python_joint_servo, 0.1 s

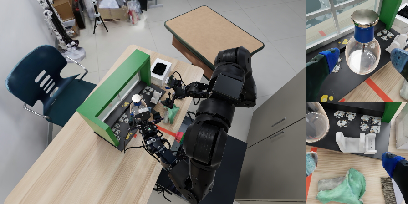R joints -35 9 -7 118 4 -6 -30, 233 -133 137, 77 6 -64, 8 -100 0, 91. L joints 13 -22 18 104 -12 -22 8, 279 28 189, 69 -67 -28, -70 -72 -1, 75. Camera 66 328 902, 22 -45 -87, -90 -44 0
right.servo_j([-0.613, 0.163, -0.119, 2.061, 0.068, -0.113, -0.530])
right.gripper.move(0.091)
left.servo_j([0.229, -0.392, 0.319, 1.819, -0.217, -0.385, 0.132])
left.gripper.move(0.075)

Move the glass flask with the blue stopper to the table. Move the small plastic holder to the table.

right.servo_j([-0.609, 0.169, -0.121, 2.064, 0.065, -0.112, -0.537])
left.servo_j([0.233, -0.395, 0.320, 1.819, -0.219, -0.389, 0.128])
left.gripper.move(0.073)
